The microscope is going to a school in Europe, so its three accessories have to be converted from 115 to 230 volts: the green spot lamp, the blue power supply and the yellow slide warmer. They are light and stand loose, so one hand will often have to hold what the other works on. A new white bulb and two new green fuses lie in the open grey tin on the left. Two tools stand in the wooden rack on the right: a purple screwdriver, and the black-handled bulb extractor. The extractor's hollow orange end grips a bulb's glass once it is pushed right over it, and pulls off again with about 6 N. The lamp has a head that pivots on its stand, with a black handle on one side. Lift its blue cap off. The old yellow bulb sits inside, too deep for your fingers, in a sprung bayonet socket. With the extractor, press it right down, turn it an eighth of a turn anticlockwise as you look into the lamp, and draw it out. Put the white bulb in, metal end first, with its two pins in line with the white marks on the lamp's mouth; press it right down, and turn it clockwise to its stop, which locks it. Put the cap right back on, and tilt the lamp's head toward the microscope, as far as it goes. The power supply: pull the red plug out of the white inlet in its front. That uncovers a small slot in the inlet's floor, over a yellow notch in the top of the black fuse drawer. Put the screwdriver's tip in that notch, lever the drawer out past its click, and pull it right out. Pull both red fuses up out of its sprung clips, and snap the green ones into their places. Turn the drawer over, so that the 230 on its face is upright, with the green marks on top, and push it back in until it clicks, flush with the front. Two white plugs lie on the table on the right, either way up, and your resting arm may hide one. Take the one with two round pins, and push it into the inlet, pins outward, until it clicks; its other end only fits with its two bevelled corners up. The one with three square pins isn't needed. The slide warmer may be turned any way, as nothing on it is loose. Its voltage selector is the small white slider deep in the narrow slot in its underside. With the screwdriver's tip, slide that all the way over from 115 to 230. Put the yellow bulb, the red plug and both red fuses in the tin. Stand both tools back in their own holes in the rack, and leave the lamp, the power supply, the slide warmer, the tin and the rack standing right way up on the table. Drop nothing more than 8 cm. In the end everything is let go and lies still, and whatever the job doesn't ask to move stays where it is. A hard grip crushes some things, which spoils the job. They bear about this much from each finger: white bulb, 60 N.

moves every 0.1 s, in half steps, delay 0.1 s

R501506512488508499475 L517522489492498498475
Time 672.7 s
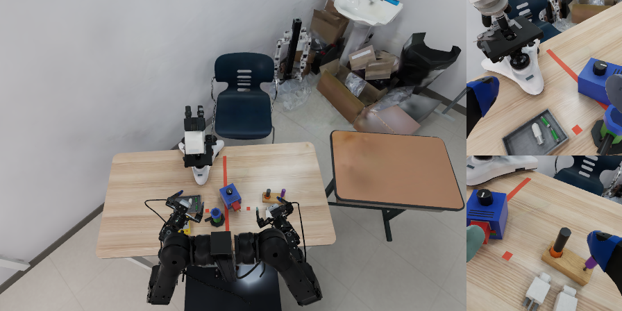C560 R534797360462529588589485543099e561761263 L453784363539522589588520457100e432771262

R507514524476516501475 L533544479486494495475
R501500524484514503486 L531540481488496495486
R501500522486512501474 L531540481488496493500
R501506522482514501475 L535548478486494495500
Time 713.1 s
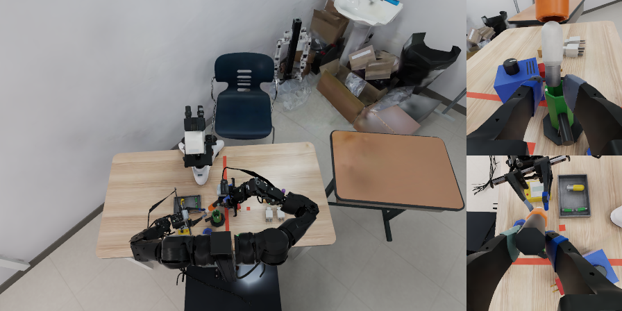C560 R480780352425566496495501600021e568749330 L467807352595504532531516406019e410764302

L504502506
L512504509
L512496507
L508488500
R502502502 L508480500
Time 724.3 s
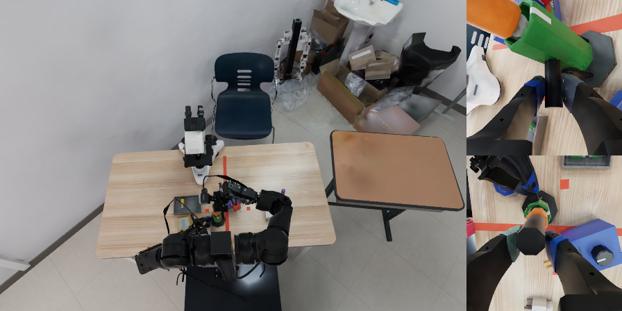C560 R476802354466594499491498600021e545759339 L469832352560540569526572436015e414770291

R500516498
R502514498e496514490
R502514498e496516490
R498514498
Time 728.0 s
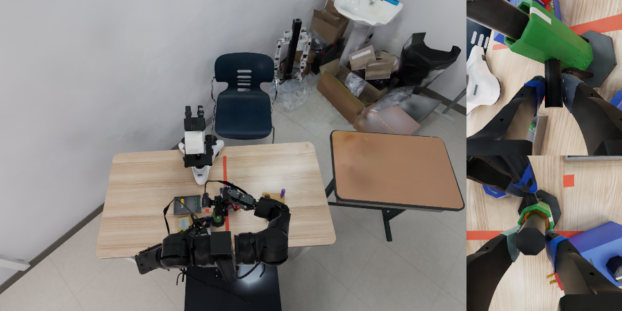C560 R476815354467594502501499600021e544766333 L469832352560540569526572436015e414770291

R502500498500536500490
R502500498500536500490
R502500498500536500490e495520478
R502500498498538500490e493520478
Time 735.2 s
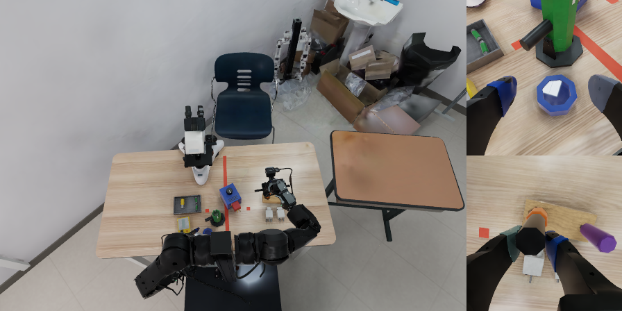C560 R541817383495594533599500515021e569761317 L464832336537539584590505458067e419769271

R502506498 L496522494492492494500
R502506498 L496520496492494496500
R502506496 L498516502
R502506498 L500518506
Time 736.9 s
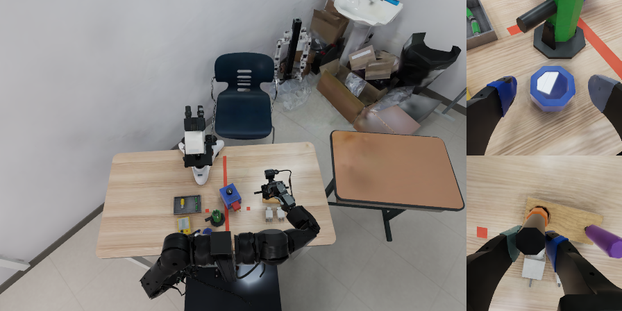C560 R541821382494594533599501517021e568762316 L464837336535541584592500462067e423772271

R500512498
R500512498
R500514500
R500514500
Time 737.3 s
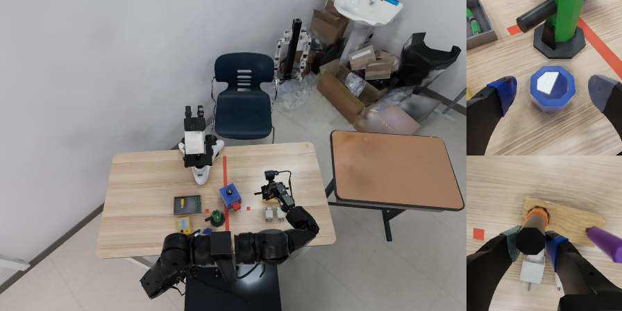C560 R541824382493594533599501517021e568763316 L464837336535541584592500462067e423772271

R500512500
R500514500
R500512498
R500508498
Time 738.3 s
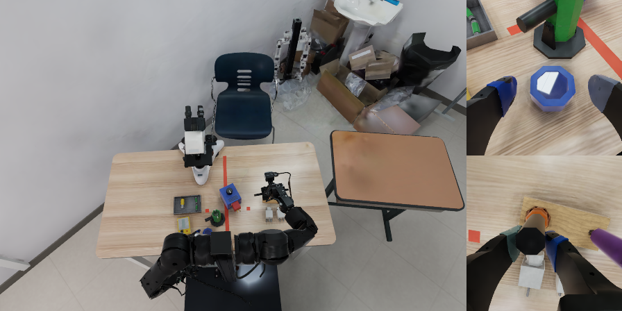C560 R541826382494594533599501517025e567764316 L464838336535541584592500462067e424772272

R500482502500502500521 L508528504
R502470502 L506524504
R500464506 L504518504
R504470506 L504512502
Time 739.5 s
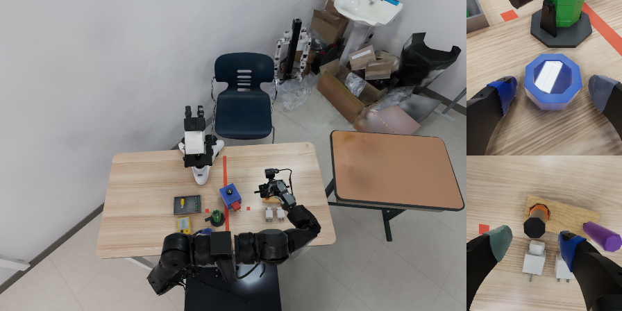C560 R540817382494594533599501517046e569761317 L465844338535541584592500462067e428776274

R500494502 L502500500500502500460
R500494502 L500500500500502500460
R502494502 L500500502500500500460
R502496502 L500500500500500500460
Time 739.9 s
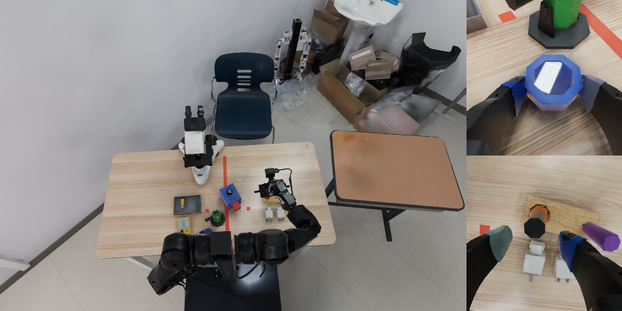C560 R540817382494594532599501517046e569761317 L466844338535541584592500461047e428776274

R500496502 L498502500500500500460
hold
hold
hold
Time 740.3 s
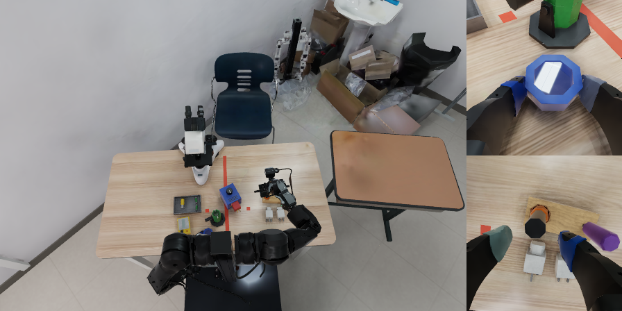C560 R540817382494594533599501517046e569761317 L465844338536541584592500461047e427775274

hold
L498472500
L496446502500498502490
L514416507
L531402513502500498490
L543392520506502496490
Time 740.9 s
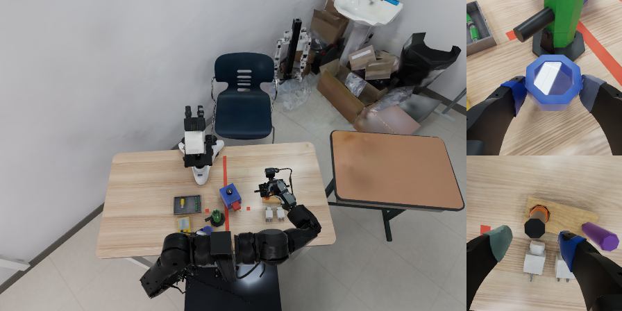C560 R540817382494594533599501517046e569761317 L468831339535542584592501461047e422771272

L543392522506502496490
L542400540504502496490
L540408558504500496490
L523442565506500496490e519522513
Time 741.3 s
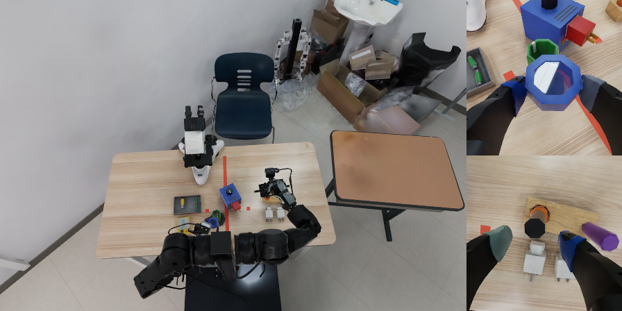C560 R540817382494594533599501517046e569761317 L475813346535541584592502461047e419769272

L512474555506500496490e524524509
L500500540
L501500532
L501498520
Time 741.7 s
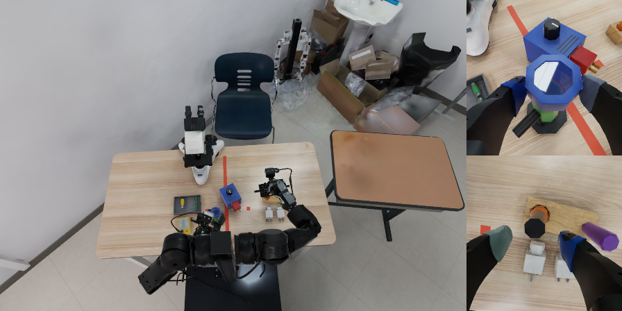C560 R540817382494594533599501517046e569761317 L477810355536538585592502460047e421772275

L502506508
L502516502
L502516500
L504510500
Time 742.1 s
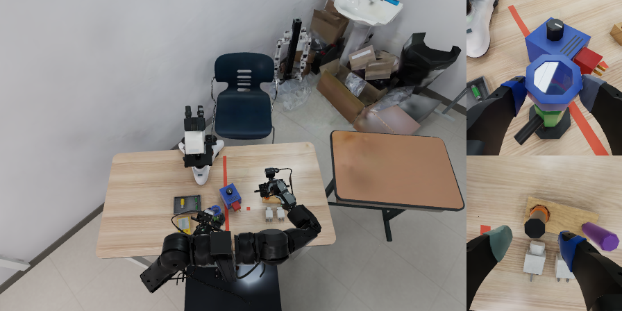C560 R540817382494594533599501517046e569761317 L477812356535539585592502461047e422773276

L504510500
L504510502
L502512502
L502506500
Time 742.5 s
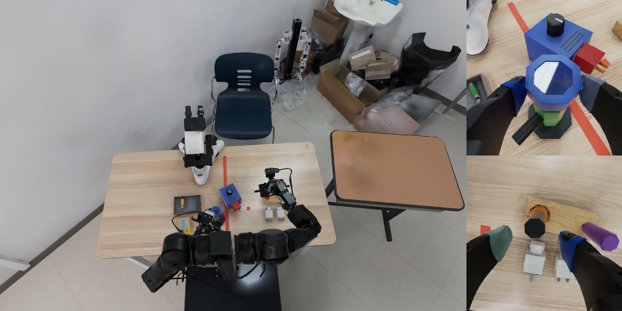C560 R540817382494594533599501517046e569761317 L477814356536539585592502461047e423774276

hold
hold
hold
L502502498
L500508494
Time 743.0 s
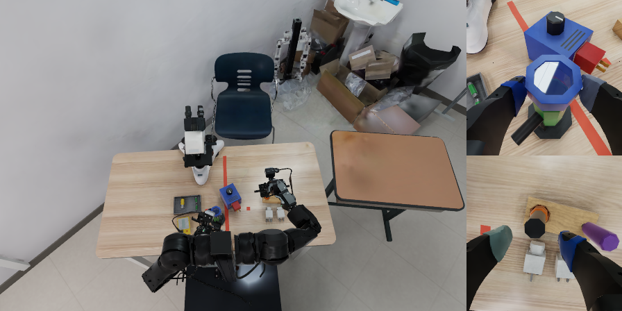C560 R540817382494594533599501517046e569761317 L477815356536538585592502461047e424774276

L498514496
L500516500
L500512502
L500510502
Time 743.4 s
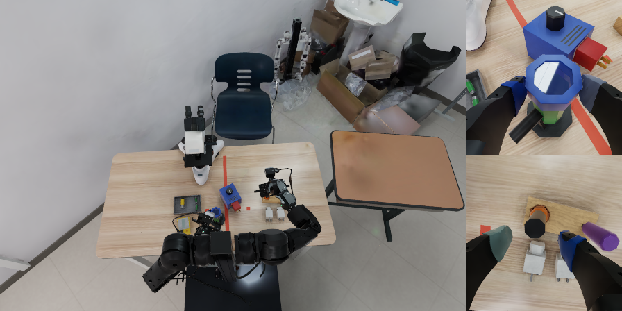C560 R540817382494594533599501517046e569761317 L477818356536539585592502461047e424775276

L500510502
L500512502
L500512502
L500514500
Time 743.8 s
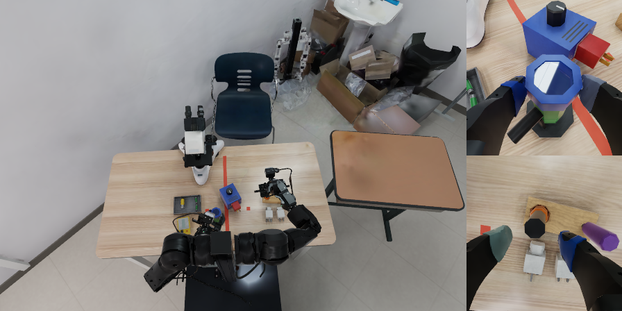C560 R540817382494594533599501517046e569761317 L477820356536538585592502461047e425775276

L502512500
L502506500
L500504500
L500504498
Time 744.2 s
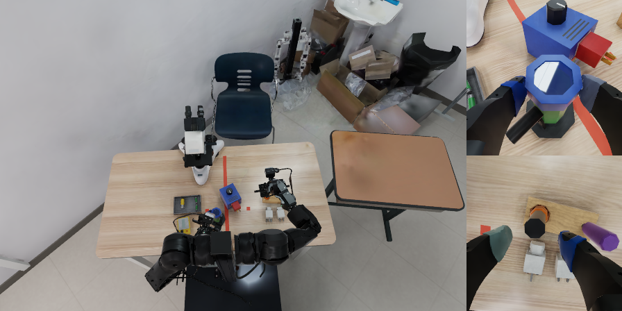C560 R540817382494594533599501517046e569761317 L477821356536537586592502461047e426776277

L500504498
L500504498
L500504498
L500504498
hold
L500504498
hold
L500500500
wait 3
L500500500500500500522
L500500500500500500522
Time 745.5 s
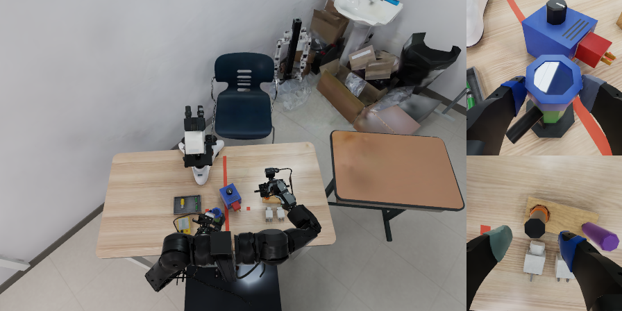C560 R540817382494594533599501517046e569761317 L477821356536538585592501461050e426776277

L500498500502500500518
L500494502
L500496502
L500496502
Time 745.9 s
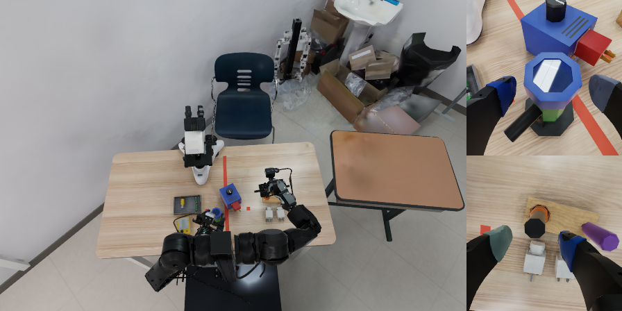C560 R540817382494594533599501517046e569761317 L477821356536538585592501461068e426776276

hold
L485480475
L472462451502500502500
L448474450503504516500
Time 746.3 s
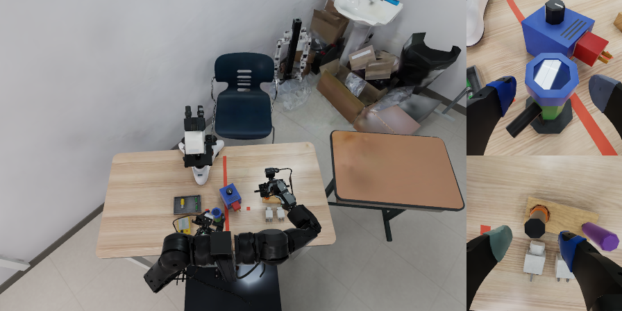C560 R540817382494594533599501517046e569761317 L474818352536538585592502461068e423773275

L437486465507506526500
L453496484505504520500
L474504489503506522475
L480512491505510532475
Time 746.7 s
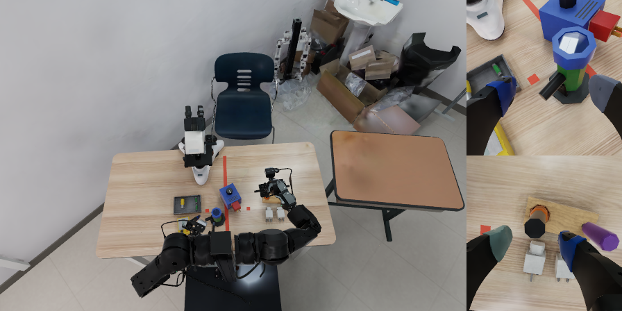C560 R540817382494594533599501517046e569761317 L466816347533540586589518457057e416766272

L482518491506510538486
L490514494506510538500e508504492
L496514496506508536500e515508487
L498514494507506534500
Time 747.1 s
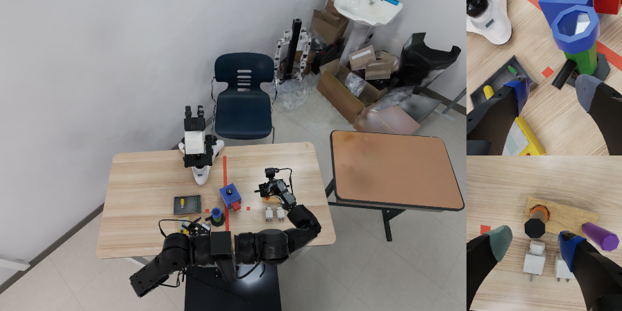C560 R540817382494594533599501517046e569761317 L464819346528543586576544453043e416766272

L500514492507508534500
L500516494506508536500
L502514496506508536500e521512487
L504514494506510536500e525512483
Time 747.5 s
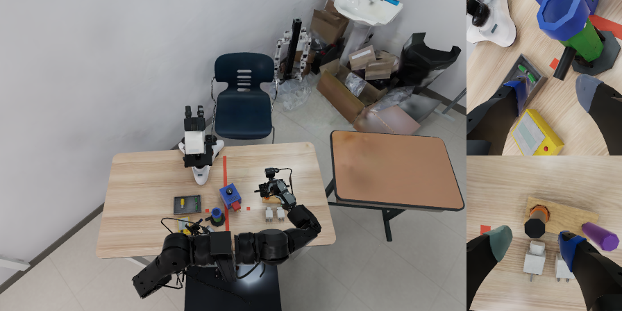C560 R540817382494594533599501517046e569761317 L464821345523545587558565451043e418767271

L500516492504508536500
L498518492504508536500
L504516492506508536500
L504516494506508536500
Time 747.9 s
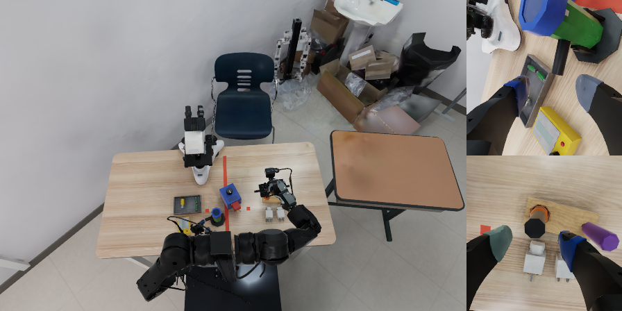C560 R540817382494594533599501517046e569761317 L465824343516546588535580452043e422770269

L504516504505506526500
L501514512503504518500e522514499
L501512514503502514500e520514499
L498510510502500510500
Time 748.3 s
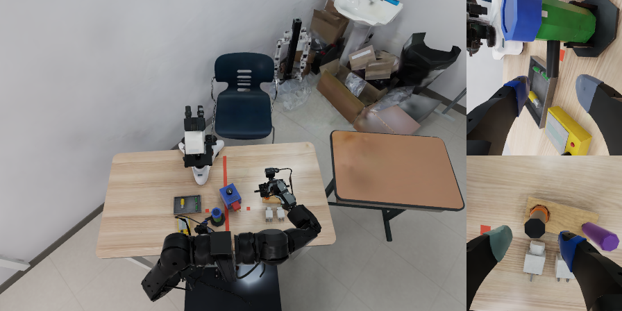C560 R540817382494594533599501517046e569761317 L466827344513545588520586453043e425772269

L500508510
L499506514
L499506516
L499504512
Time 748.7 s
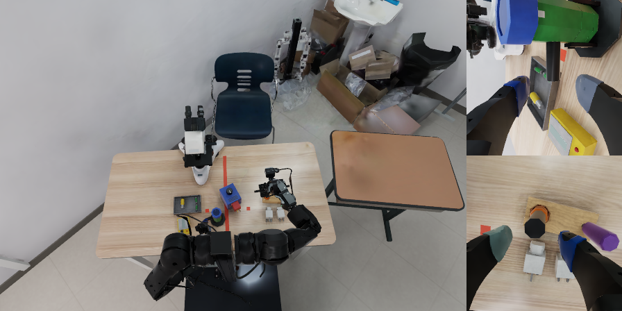C560 R540817382494594533599501517046e569761317 L465829346512545588518587453043e427773270

L502502506
hold
hold
hold
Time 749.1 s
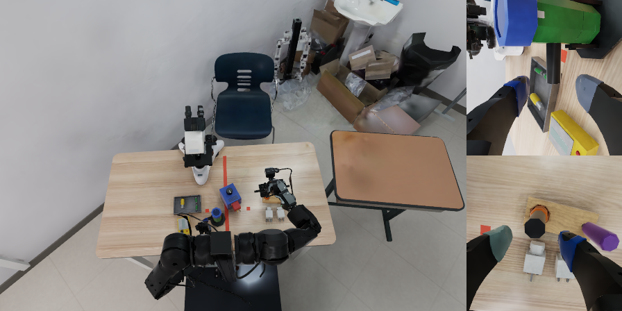C560 R540817382494594533599501517046e569761317 L466829347512545588518587453043e427774271

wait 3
L502506510
L503510516498498498500
L501508516
L501508514
L501508512
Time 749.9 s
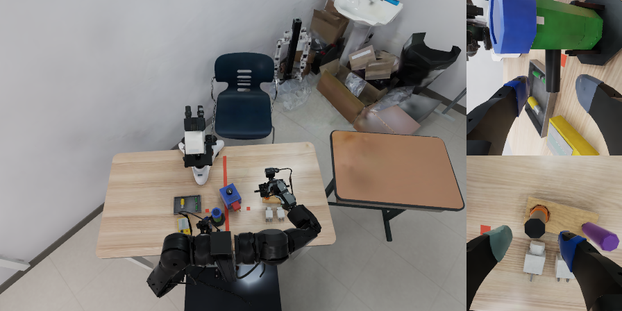C560 R540817382494594533599501517046e569761317 L466831350512546588519586453043e429776273

L501508512
L501508512
L502506510
L502504508
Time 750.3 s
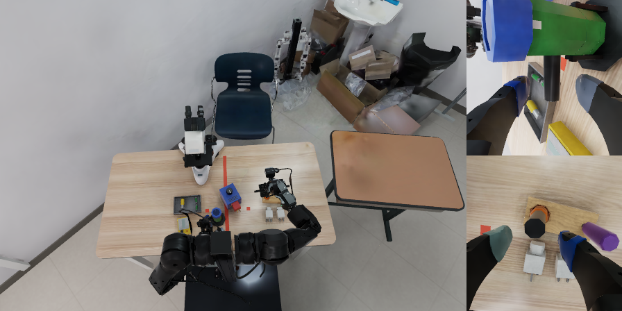C560 R540817382494594533599501517046e569761317 L467832352511546588519586453043e430777274

L500504506
L500502504500500500460
L498500502500498502460
L500500500500498500472
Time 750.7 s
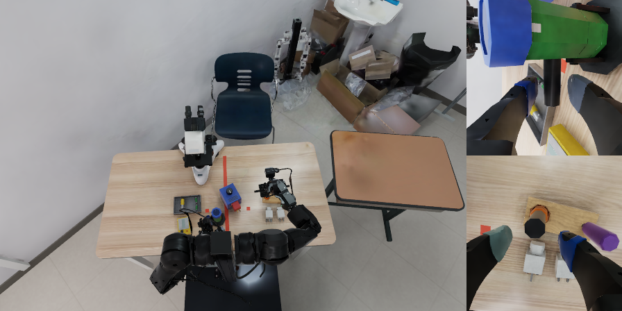C560 R540817382494594533599501517046e569761317 L467832353511546588519586453016e430777275

L500500500500500500485
L498500500500500502485
L498500500500500500485
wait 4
L496502502486500495490
L492504504472498493490
